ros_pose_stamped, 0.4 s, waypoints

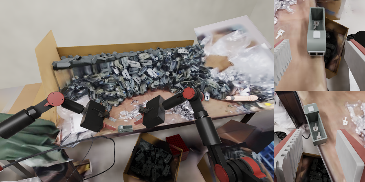R 539 -12 99, 14 68 -72, 98 -20 1, 30. L 537 113 67, 5 -76 -64, -100 -8 1, 50. Base. Camera 103 0 626, 79 -1 -61, 0 -100 1
right_pose: {position: {x: 0.5393, y: -0.0118, z: 0.0985}, orientation: {x: -0.716, y: -0.589, z: -0.292, w: 0.234}}
right_gripper: {position: 0.0296}
left_pose: {position: {x: 0.5369, y: 0.1130, z: 0.0669}, orientation: {x: 0.667, y: -0.614, z: 0.308, w: 0.290}}
left_gripper: {position: 0.0500}
base: {forward: 0.0000, left: 0.0000, turn_left: 0.000}

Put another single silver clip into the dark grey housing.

right_pose: {position: {x: 0.5377, y: -0.0208, z: 0.1026}, orientation: {x: -0.716, y: -0.589, z: -0.292, w: 0.234}}
right_gripper: {position: 0.0303}
left_pose: {position: {x: 0.5371, y: 0.1238, z: 0.0805}, orientation: {x: 0.667, y: -0.614, z: 0.308, w: 0.289}}
left_gripper: {position: 0.0504}
base: {forward: -0.0001, left: -0.0001, turn_left: 0.000}
